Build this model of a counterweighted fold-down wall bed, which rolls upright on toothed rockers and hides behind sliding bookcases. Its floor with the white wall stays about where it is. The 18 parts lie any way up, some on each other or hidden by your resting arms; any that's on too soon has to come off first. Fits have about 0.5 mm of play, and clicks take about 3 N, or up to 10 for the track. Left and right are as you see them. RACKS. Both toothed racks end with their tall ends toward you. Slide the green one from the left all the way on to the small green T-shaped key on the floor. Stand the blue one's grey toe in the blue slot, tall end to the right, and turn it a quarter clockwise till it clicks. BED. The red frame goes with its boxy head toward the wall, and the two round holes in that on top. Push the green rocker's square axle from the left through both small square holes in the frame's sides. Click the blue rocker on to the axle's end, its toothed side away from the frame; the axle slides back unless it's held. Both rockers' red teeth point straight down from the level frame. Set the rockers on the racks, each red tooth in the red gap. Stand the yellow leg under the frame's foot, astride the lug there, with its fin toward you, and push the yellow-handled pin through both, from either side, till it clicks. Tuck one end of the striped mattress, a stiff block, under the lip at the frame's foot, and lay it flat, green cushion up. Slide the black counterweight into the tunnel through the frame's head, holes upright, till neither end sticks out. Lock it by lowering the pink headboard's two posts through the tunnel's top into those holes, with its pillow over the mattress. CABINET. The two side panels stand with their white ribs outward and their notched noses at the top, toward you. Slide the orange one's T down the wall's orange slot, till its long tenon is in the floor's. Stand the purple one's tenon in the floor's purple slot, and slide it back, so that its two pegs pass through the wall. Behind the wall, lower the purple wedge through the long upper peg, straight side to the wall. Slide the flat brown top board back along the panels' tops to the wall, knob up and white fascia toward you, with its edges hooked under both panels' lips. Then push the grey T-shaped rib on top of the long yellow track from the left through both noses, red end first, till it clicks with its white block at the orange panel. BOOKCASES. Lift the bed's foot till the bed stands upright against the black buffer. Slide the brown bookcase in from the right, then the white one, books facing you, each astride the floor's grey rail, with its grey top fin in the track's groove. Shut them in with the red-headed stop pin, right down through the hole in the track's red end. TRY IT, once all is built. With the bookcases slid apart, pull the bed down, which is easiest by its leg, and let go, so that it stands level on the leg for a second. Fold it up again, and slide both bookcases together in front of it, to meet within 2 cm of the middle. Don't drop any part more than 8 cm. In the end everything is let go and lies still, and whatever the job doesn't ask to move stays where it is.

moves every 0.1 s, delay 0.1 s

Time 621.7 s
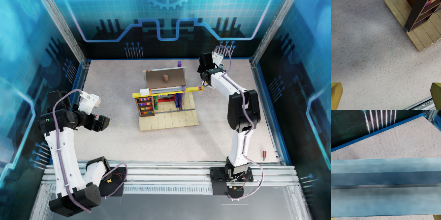C561 R562698425537561570588501452090 L420674341524582553591501458092

R500502499
R500502499
R500502499
R500502499
hold
R500502499
R500502499
hold
R500501499499500500460
R500501499500500500460
R500501499500500500460
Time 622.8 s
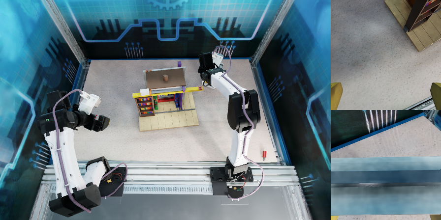C561 R562698425537561570588501453084 L420674341524582553591501458092

R500501499500500500460
R500501499500500500460
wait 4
R500495497498498500490 L508501512505503501500
R500489495497495500490 L515500525511507502500
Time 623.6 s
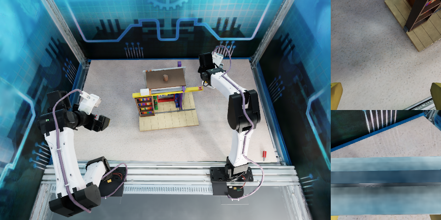C561 R562698425537561570588501453084 L420674341523581553591501458092

R505482489495492500490 L534501537518512501500
R509476482494489501490 L546497543524513499500
R515469469493485501490 L558489539529514495500
R518462459493483501490 L561480536531512491500
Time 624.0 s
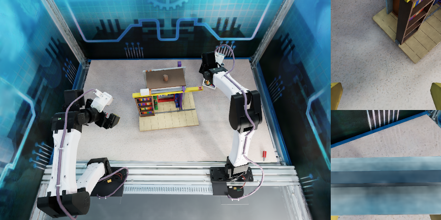C561 R564698424532565569591500458084 L433677349533575557582507443092

R519453449495479501490 L561473527530511487500
R516449443497475501490 L560470520528510484500
R511454432498471501490 L554468511525508482500
R506459425499468501490 L550467504522508481500
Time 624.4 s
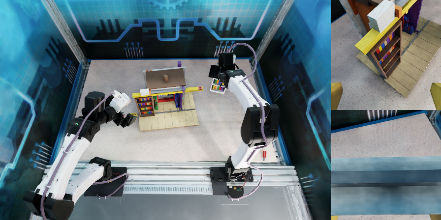C561 R572687409519570569597500474084 L455676354552557564571513431092

R493472430502468501490 L544466499519507481500
R482483439506469500490 L541466495517507481500
R473499463507477500490 L539467488515508480500
R471509482508486501490 L539467482514509478500
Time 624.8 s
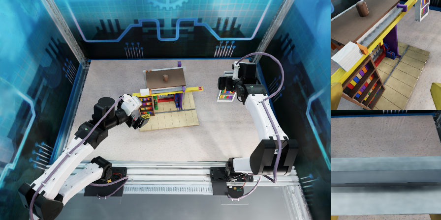C561 R574680387501569572600500499084 L470671351568540562563513423092

R472508499510492501490 L541469476513511476500
R473502506513495502490 L543470474512512474500
R476493508516498502490 L537484491508509477500
R479489509518500503490 L530495510506505480500
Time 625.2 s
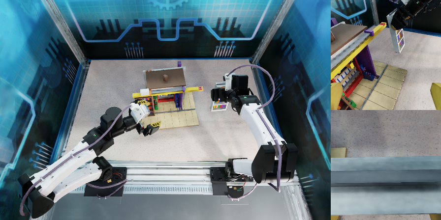C561 R566692382493571570600500510084 L485669342582523552552508415092

R481488507518501504490 L521503522504501485500
R482488505518502504490 L516509522503501488500
R483489503517502504490 L509502516504502488500
R483490501515501504490 L507496513505502488500
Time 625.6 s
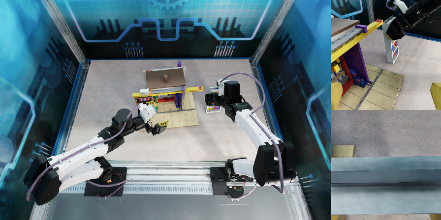C561 R560698382490567574599500512084 L492679348584519551552503414092

R489489502512501504490 L505500510504502490500
R494488502508502503490 L504506508503502493500
R497488502506502503490 L502501504503502494500
R497488501506502503490 L501493501503502494500
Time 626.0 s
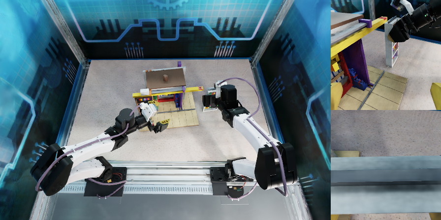C561 R557698382489562578599501513084 L493684352584516551552500415092

R497488501505501503490 L501487498504502494500
R497488501505501502490 L501488498503502495500
R498488502505501502490 L500491498503502496500
R499488502505501502490 L500492498502502496500
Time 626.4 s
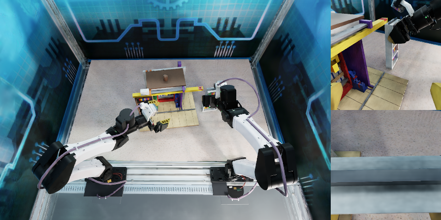C561 R556698381489561578599501513084 L493683352585514551552500414092

R500489503505501501490 L500494498502501497500
R500492503503501501490 L500496498
R500496502 L500498499
hold
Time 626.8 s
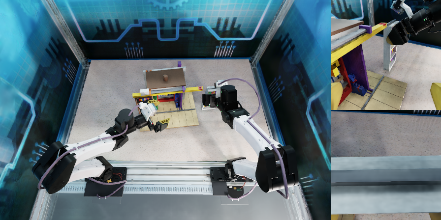C561 R556695382489558581599502512084 L493682352586511551551500414092

hold
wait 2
R497500500
R495501499499501499490
R493501499498501499490
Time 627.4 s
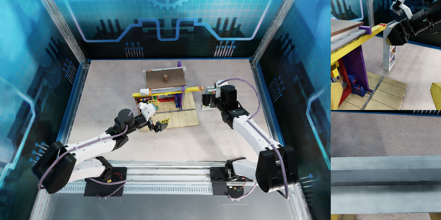C561 R556695382489558581599502511084 L493682352586510550551500414092

R492501499
R495501500497501500490
R495501500497501499490
R495500501497500499490
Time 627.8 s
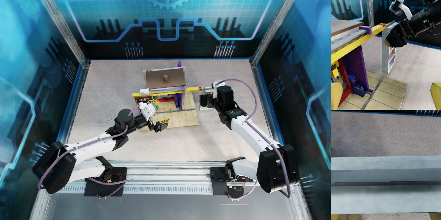C561 R553695381489558581599502512084 L493682352586510550551500414092

R493500501496499499490
R496501501496500499490
R499503501496500499490
R501506500495501498490
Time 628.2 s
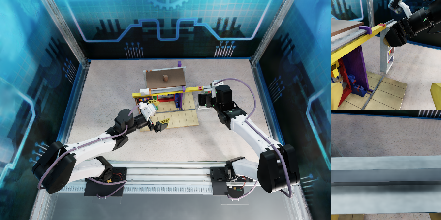C561 R551693381488556582599503513084 L493682352586510550551500414092

R501507500495501498490
R501507500495501498490
R501507500495500499490
R501505499496500499490
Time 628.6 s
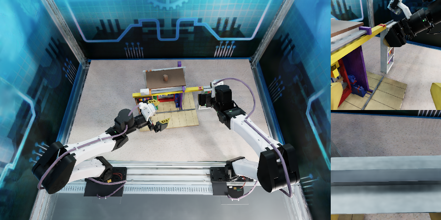C561 R551694381489558581599502512084 L493681352586510550551500414092

R501503499
R501502499
hold
hold
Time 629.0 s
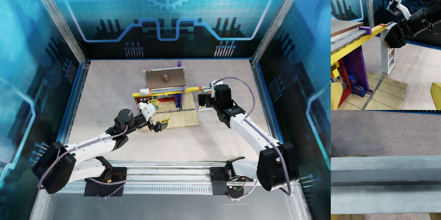C561 R551695381489560579599502512084 L493681352586510550551500414092

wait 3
R497500500
R495500500499500501490
R493500499
R492500499
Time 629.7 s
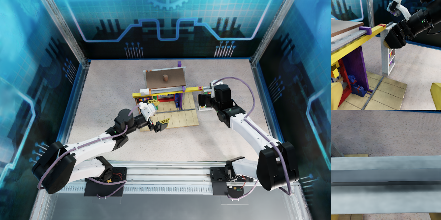C561 R551695381489560579599502512084 L493681352586510550551500414092

R493497499
R496495500500500500490
R498495500
R499497500
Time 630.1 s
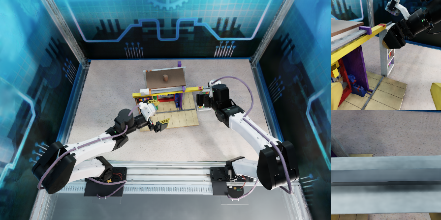C561 R549695381488561578599503513084 L493682352586510550551500414092

hold
R500498500
R500498500
R500498500
R500498500
R500498500
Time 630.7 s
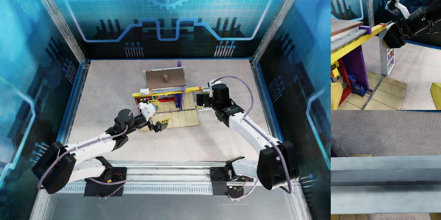C561 R549694381488561578599503513084 L493682352586510550551500414092

R500498500
R500498500
hold
hold
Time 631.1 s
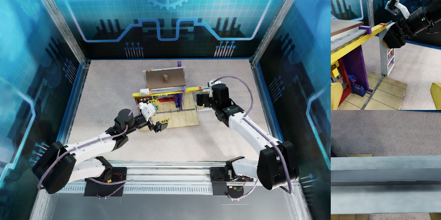C561 R549694381488561578599503512084 L493682352586510550551500414092

hold
R498498500
R497498500501502500490
R494499500
R493499500
R495499501
R495499501
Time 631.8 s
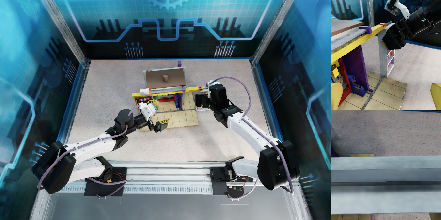C561 R547694380490561579599502512084 L493682352586510550551500414092

R493499501
R490500501501499501490
R489500501
R490500501
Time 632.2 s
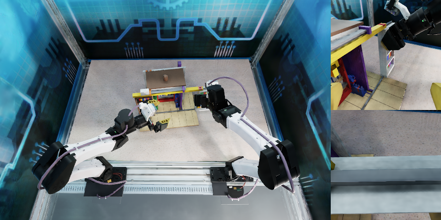C561 R546694380492561579599501510084 L493682352586510550551500414092

R491500501500497502490
R492500502500497502490
R492500502500497502490
R492500502500497502490
R493500501500497502490
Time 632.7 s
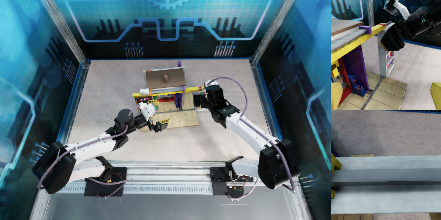C561 R545694380492561579600500510084 L493682352586510550551500414092

R494500501500498502490
R495500501
R495500501
R496500501
R497500500
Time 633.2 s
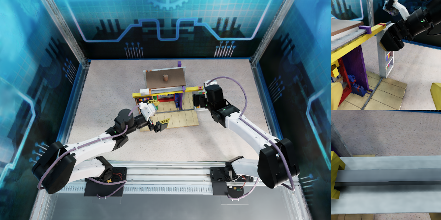C561 R544694380491561579599501511084 L493682352586510550551500414092

R497499500
R497499500
R497499500
R497500500
R497499500
R498499500
R498499500
hold
R503499501
R503499501
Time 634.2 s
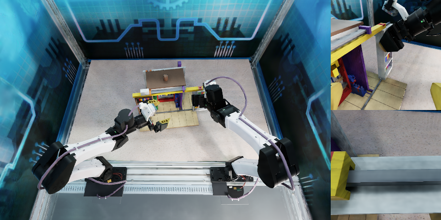C561 R543694380488561579599503512084 L493682352586510550551500414092

R503499501
R501499500
R498500500501503499490
R494501500501503499490
R491501500501503499490
R490501500501504498490
R488500499501504498490
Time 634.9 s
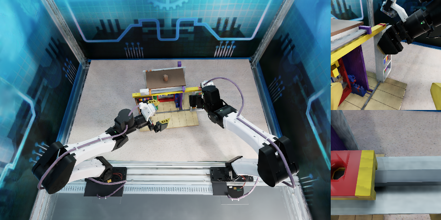C561 R539695380487560579599504513084 L493682352586510550551500414092

R486500499501504497490
R486500500501504498490
R485500500500503498490
R486500499500503499490
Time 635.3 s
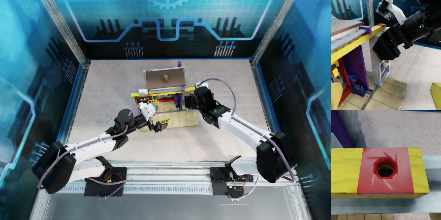C561 R533695379489560579599502512084 L493682352586510550551500414092

R490500500
R491500499
R492500500
R493500500
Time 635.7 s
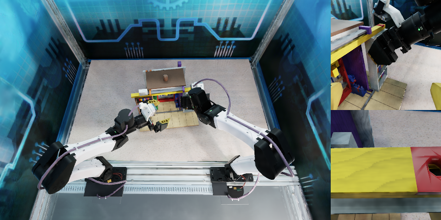C561 R529695378489560579599502512084 L493682352586510550551500414092

R495500500
R495500500500501499490
R494501500
R493501500
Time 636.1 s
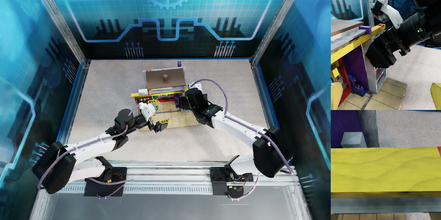C561 R526695378489560579599502512084 L493682352586510550551500414092

R495500500
R497500500
hold
hold
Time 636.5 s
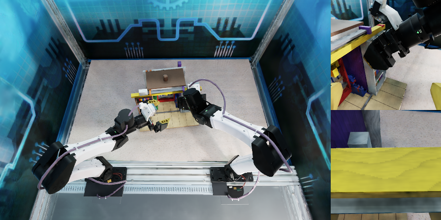C561 R525695378490560579599501512084 L493682352586510550551500414092

hold
hold
hold
hold
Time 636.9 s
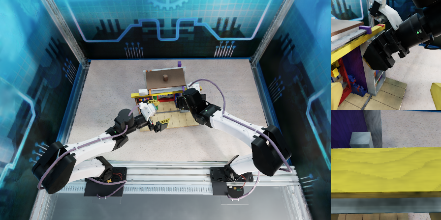C561 R524695378489560579599502512084 L493682352586510550551500414092

hold
R502501501
R502501501
R503501501
R503501500500500499514
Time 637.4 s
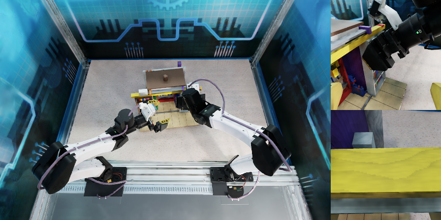C561 R524695378489560579599502512084 L493682352586510550551500414092

R502501500500500499510
R502501500500500499509
R503503500
R504505499
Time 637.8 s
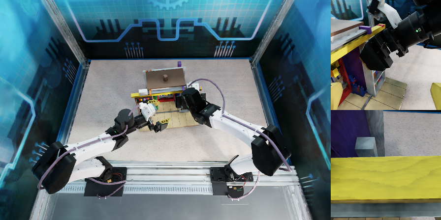C561 R523694378489559580599503512092 L493682352586510550551500414092

R504505498
R503505498
R503505498
R503505498
R502504498
R502505498
R502504498
R502505498
R502504498
R501504498
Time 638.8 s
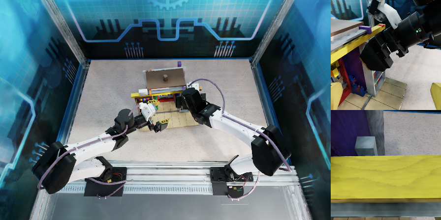C561 R523694378489559580599502512092 L493682352586510550551500414092

R501502499
hold
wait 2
R502498494 L504500494493499500495
R504495488499500500500 L508500489485499500495
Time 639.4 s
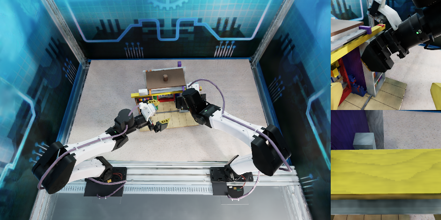C561 R524695378489560579599502512092 L493682352586511550551500414091

R506489481 L510497482479498500491
R507482477499501500500 L512492480477497500493
R506480474499500500500 L508490478475495500490
R507483473497500499500 L505493476474494502493
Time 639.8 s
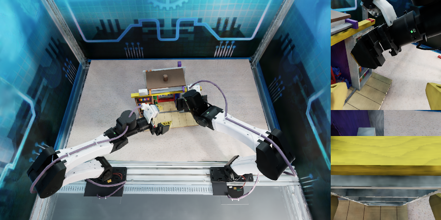C561 R524692374487560579599502515092 L497680345587518546549485414080

R515492481494500497500 L497495470472493504492
R522498488492500496500 L492495465470492506495
R527503492490499496500 L482495466470488508500
R530505494488497496500 L475495470471485511500
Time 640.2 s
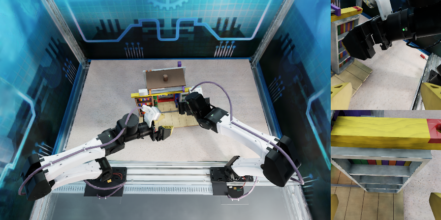C561 R528692368488565575599500516092 L498675333586529542550465421071

R530505491487495497500 L469498504473473519500
R528504487486493497500 L466500535475463527500
R528501485486492498500 L462504561479456533500
R528498484487491498500 L457512572481453537500
